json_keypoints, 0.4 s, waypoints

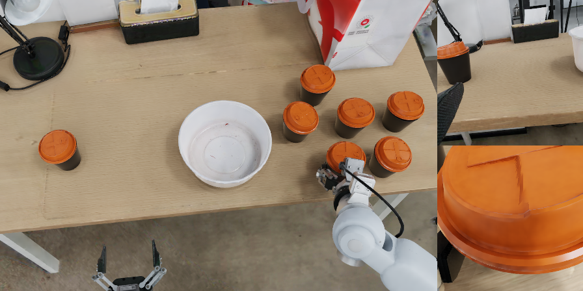R 556 -309 33, 72 -26 -65, -34 -94 0, 73. L 417 217 108, 100 -2 -1, -2 -100 -5, 98. Camera 175 54 1004, 44 -6 -89, -13 -99 0
{"right": {"points": [469.5, -278.8, 110.8, 571.6, -265.6, 33.4, 540.1, -353.4, 33.2]}, "left": {"points": [296.9, 219.4, 109.6, 415.9, 158.7, 104.7, 417.8, 276.3, 111.0]}}

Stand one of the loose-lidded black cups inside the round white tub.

{"right": {"points": [468.9, -279.6, 143.6, 569.6, -270.8, 66.3, 541.0, -350.0, 66.0]}}
